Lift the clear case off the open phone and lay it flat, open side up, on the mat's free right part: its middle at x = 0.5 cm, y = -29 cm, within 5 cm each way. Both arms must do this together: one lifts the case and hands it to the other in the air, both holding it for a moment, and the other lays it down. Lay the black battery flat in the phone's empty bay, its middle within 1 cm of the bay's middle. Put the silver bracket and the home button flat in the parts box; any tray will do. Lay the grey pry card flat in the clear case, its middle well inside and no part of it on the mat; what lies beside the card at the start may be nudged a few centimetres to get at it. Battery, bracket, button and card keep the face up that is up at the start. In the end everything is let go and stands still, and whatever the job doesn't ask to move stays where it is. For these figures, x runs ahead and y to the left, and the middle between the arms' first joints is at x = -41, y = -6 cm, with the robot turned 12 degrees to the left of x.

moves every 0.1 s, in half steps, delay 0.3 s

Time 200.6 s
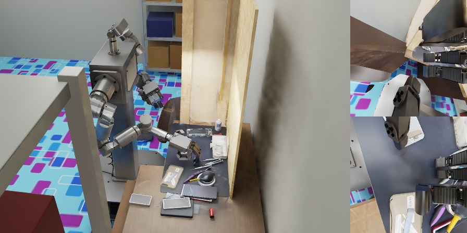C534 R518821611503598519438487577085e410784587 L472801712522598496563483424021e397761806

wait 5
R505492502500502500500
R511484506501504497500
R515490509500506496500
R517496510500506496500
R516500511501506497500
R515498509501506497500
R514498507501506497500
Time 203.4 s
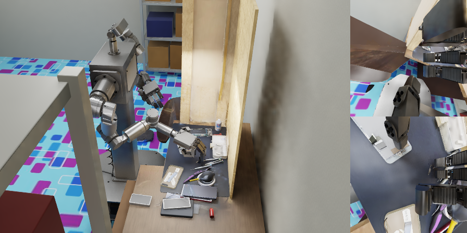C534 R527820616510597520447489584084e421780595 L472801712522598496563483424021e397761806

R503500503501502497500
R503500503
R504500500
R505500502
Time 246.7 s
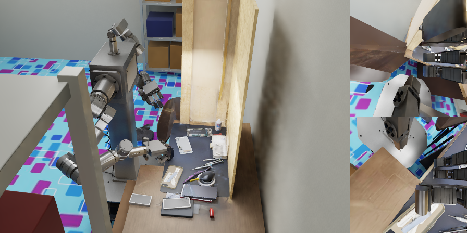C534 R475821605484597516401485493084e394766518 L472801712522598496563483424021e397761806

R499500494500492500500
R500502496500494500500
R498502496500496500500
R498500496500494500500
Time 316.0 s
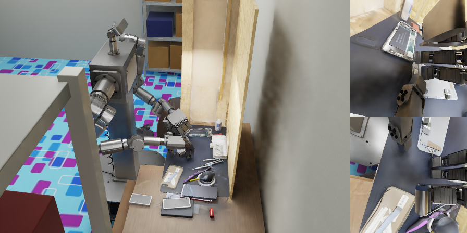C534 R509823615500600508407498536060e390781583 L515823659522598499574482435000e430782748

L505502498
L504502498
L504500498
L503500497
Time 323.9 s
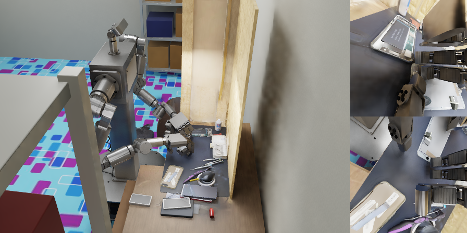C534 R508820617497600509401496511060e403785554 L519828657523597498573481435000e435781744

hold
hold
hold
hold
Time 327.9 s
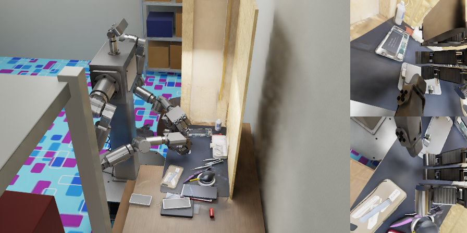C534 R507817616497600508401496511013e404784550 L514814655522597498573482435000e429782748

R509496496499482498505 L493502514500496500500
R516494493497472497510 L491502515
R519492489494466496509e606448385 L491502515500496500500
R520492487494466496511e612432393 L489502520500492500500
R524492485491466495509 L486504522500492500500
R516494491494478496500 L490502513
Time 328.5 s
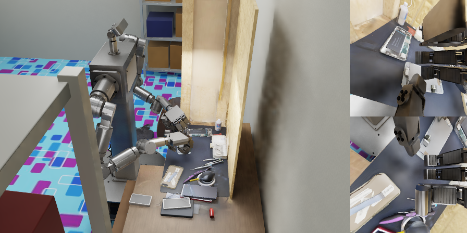C534 R509816615498600507400498499021e412781539 L513815657522597499574482436000e427782749

R514498496497480499507 L491502515501496502500
R517500499497472499506 L487502521500494500500
R517496494497480497500 L489502516
R518496496498480496506 L489504514499496503500
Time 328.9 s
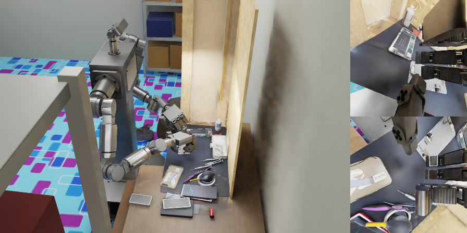C534 R512814614499600503404500474032e433766521 L510815661523597500578482440000e421781751

R515504504500472500506 L489502520500492500500
R516500502499480498500 L489502516
R516498502498482496507e521490508 L489502516501496502500
R512502503499478498507e522496514 L490502517500494500500
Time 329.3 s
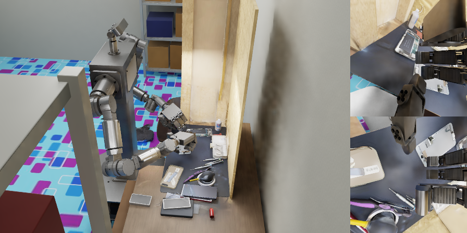C534 R514815615499600502409500459038e444757517 L509815664522597500580482442000e417781752

R516504502496476495500 L489502516
R509502500498488501500 L493502510
R510498502499488498506e508506512 L495500509500496500500
R508502503499484498506e509510520 L494500511
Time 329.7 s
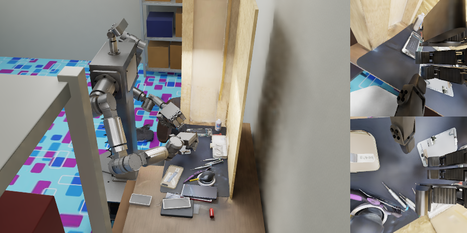C534 R518815615499600501418500443045e452752519 L506816669523597502582482446000e412780752

R510504502498484496500 L491502510501496502500
R509502505500486500500 L493500510
R506500504500488500500 L495502509500498500500
R506500504499486498506 L495502509
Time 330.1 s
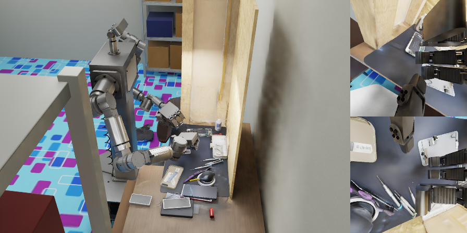C534 R519816615499600500424499435049e456752522 L505816671523597502583482448000e409779753

R508502503500486500506e510512528 L495500509498496501500
R510500502500486500500e509514531 L496500506
R508502503499486498500 L495500504
R506500504500488500500 L496500506
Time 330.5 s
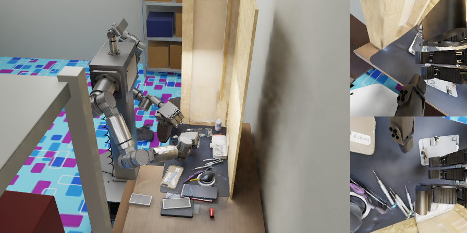C534 R521816616500600500432500427052e460752527 L504817673522597503585483450000e407778753

R505500502500492500500 L497500503500498500500
R503502503499492498506 L499500503
R503504503499490498506 L499500503
R503502503500490500500 L498500505
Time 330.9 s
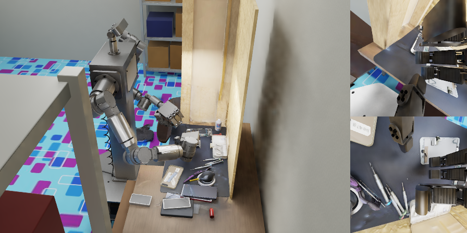C534 R522816616500600499439499421053e463753533 L503817674522598503585482451000e405777753

R503504501498492501500 L497500503500498500500
R503502503500492500500 L499500503e492496493
R503502503500492500500e512500527 L497500503
hold
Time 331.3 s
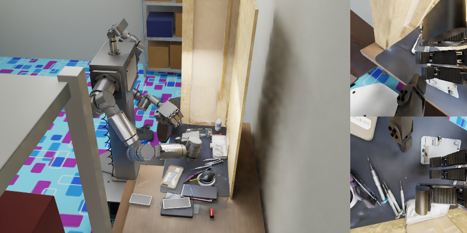C534 R523817617501600499445499417057e467752537 L502817675522597503586482451000e404777753

R501502502500496500500 L499500503
R500504500 L499500503
R498504501 L499500503500498500500
R498506501500498500500 L497502503
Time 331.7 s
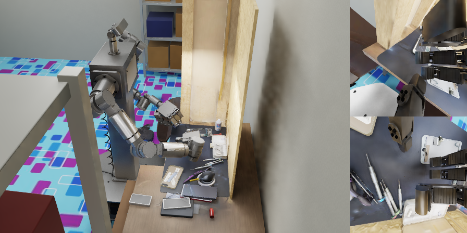C534 R524817617501600499448499414057e469751541 L502817676522598504586483452000e403776752

R500506500 L496502502
R500502500500498500500 L499500503
hold
hold
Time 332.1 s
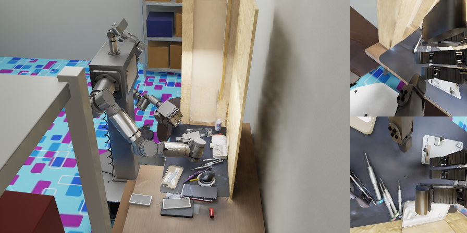C534 R523819617501600499450499413058e470751543 L502817676522598504586483453000e402776752

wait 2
R499502498
R499504498
R501504497
R501504497
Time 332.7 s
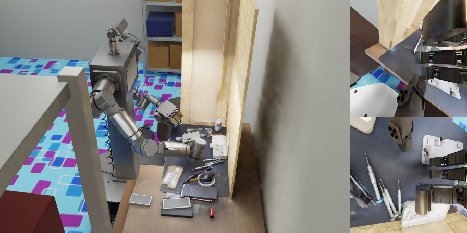C534 R524819617501600499450499413058e470751544 L502817677522597504586482453000e402776752

R498502496
R498502496
R501504497
R500504500
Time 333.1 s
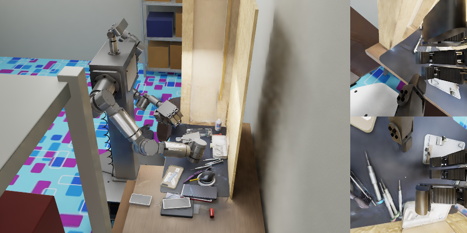C534 R524819617501600499450499413058e470751544 L502817677522597504586482453000e402776752

R499506498
R501506497
hold
R500502500
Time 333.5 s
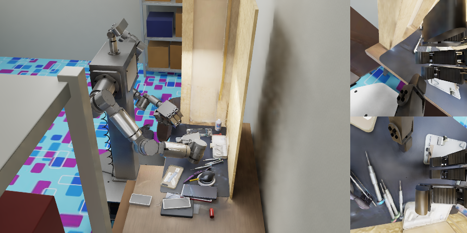C534 R524820616501600499450499413058e471751545 L502817677522597504586482453000e402776752

R500504500
R499506498
hold
R498504501
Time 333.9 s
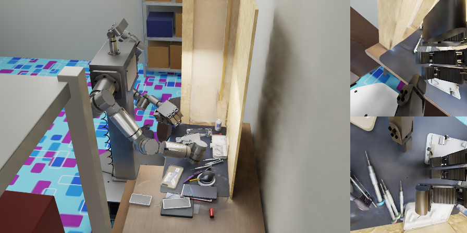C534 R524821616501600499450499413058e471751546 L502817677522597504586482453000e402776752

R500504500
hold
hold
hold
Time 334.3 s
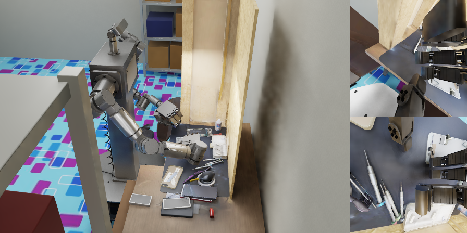C534 R524822616501600499450499413058e471751546 L502817677522597504586482453000e402776752

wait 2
R498502501
R496502502
R497500503
R495500504
R494500501
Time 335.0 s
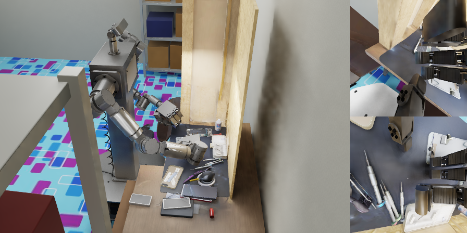C534 R524822616501600499451500413058e471751547 L502817677522597504586482453000e402776752

R494502501
R496502502
R496502502
hold
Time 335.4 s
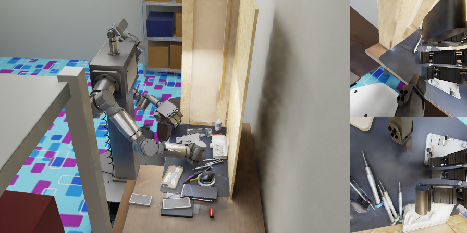C534 R523822616501600499451500413058e470752545 L502817677522597504586482453000e402776752

hold
hold
hold
R497500499
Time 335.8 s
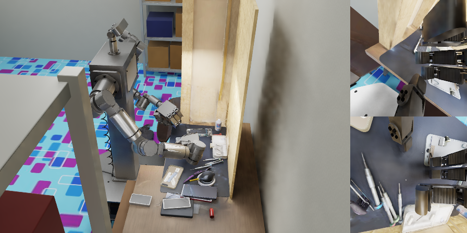C534 R522822617501600499451500413058e470752545 L502817677522597504586482453000e402776752

R496500500
R496500500
R496500500
R495498498
R497498499
R497498499
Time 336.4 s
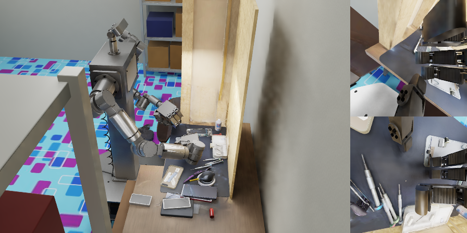C534 R522822617501600499451500413058e469753544 L502817677522597504586482453000e402776752

R496498500
hold
R500498500
R498496501
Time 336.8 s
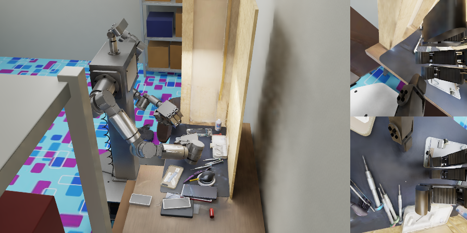C534 R521822617501600499451500413058e468753542 L502817677522597504586482453000e402776752

R497496499
R497496499
R497496499
R497498499
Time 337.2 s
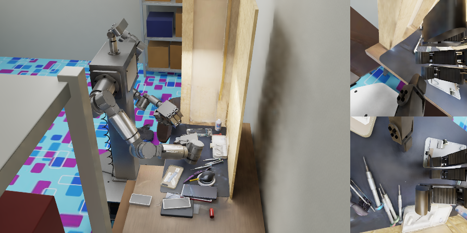C534 R521821617501600499451500413058e468753542 L502817677522597504586482453000e402776752

R496498500
R496496500
R497496499
hold
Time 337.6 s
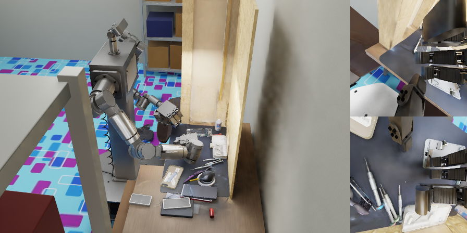C534 R520820616501600499451500413058e467753540 L502817677522597504586482453000e402776752

hold
hold
hold
R497498499
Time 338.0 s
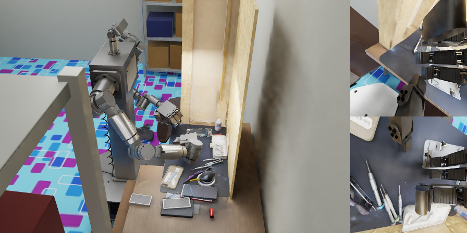C534 R520820616501600499451500413058e467753539 L502817677522597504586482453000e402776752

R496498500
R497498499
R497498499
R496498500
R496498500
R495498498
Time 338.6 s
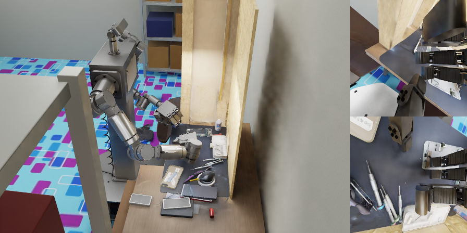C534 R519820616501600499450500413058e466753538 L502817677522597504586482453000e402776752

R495498498
R497498499
R497498499
R495498498
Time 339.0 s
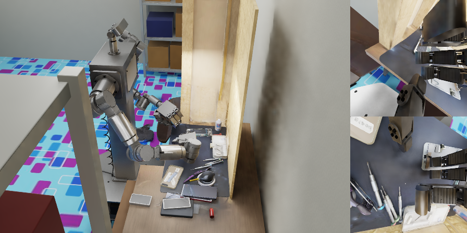C534 R518819616501600499451500413058e465754537 L502817677522597504586482453000e402776752

R496498500
hold
hold
hold
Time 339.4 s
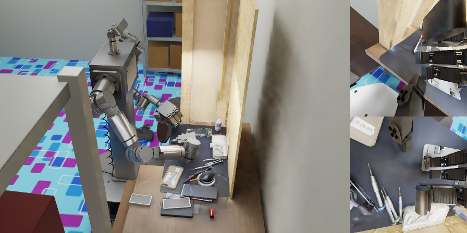C534 R518819616501600499451500413058e465754536 L502817677522597504586482453000e402776752

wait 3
R499500498
R497500499
R496500500
hold
R497500499
R497500499
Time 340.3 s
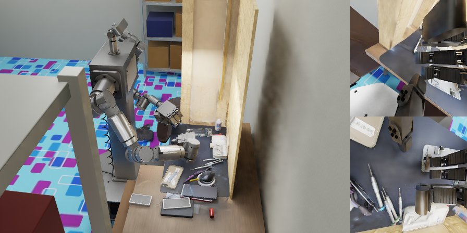C534 R517819616501600499451500413058e464754536 L502817677522597504586482453000e402776752

hold
hold
hold
R500500500
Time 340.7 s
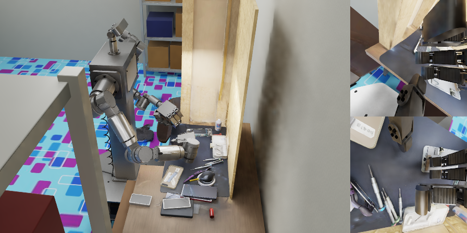C534 R517819616501600499451500413058e464754535 L502817677522597504586482453000e402776752

R504500500
R504500500
hold
hold
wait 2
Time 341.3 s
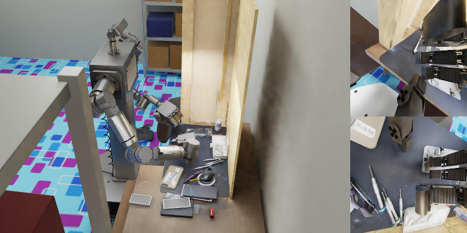C534 R517819615501600499450499413058e464754535 L502817677522597504586482453000e402776752

hold
R503500501
hold
R503500501
R504500500
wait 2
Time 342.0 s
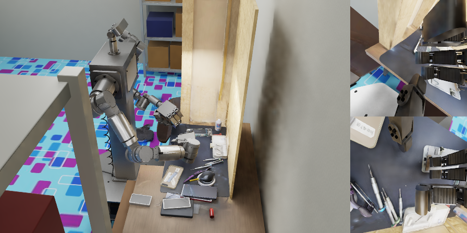C534 R517819616501600499451499413058e464754536 L502817677522597504586482453000e402776752

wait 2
R501502502
R500504504502504499500
R501504506504506498493
R499504507504504498494
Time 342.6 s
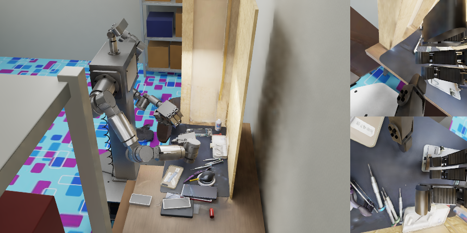C534 R517819616501600499451499413058e465754536 L502817677522597504586482453000e402776752

R500504504504504498500
R500502504504506500500
R500502504504506500495
R500504504504504498495
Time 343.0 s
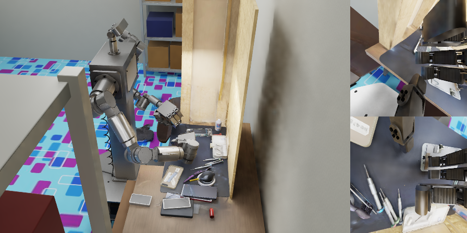C534 R517820617502600501448502415050e463755536 L502817677522597504586482453000e402776752

R499504503
R499502503500502500500
R500502504502504499500
R500502504
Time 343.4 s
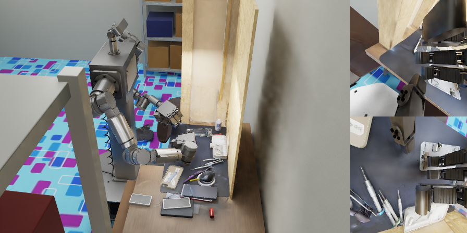C534 R517820618503600504445505416044e461757535 L502817677522597504586482453000e402776752

R499504503503504501494
R500502504504506498494
R499502503
R499504503503502501500
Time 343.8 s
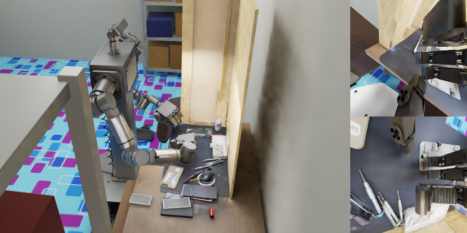C534 R517821619503600505443506418041e460759535 L502817677522597504586482453000e402776752

R500504504503504501500
hold
R501502502502502499495
R502502504504504498495
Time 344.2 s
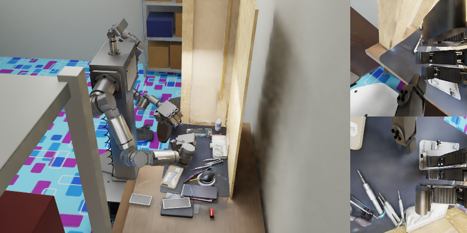C534 R517821619504600506441507420036e458760535 L502817677522597504586482453000e402776752

R500502504
hold
hold
hold
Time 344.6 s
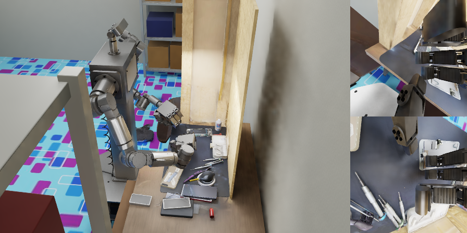C534 R517822619504600508439509421030e457761535 L502817677522597504586482453000e402776752

hold
R502496495496496500513
R504494489491492500513
R505490487490490498520
R504490485488488497516
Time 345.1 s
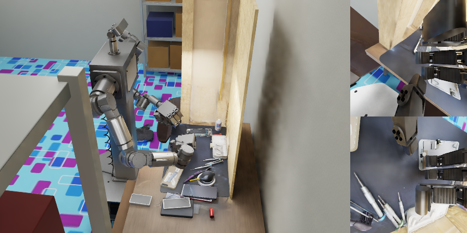C534 R518822620504600508439509421033e457761535 L502817677522597504586482453000e402776752

R506490484486486498522
R508490483486486498517
R506494489492490497514
R502498495496496500509
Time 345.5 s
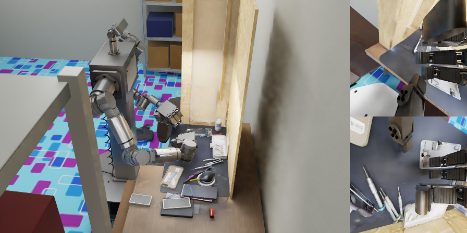C534 R519819617505600501446503416060e461756534 L502817677522597504586482453000e402776752

R500500496496496500505
R502500495
hold
hold
